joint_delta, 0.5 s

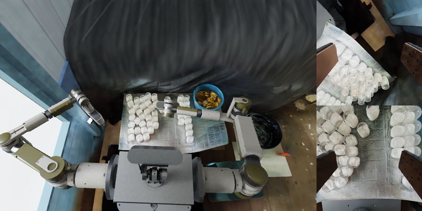R joints -21 82 -90 -128 -85 -96, 494 -66 303, 29 -1 -96, -2 -100 0, 84. L joints 14 25 -108 100 -81 -4, 369 410 320, -2 1 -100, 64 77 0, 84. Camera -33 0 1461, 43 0 -90, 3 -100 2

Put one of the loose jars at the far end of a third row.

R447494620392645354499 L500500500500500500499
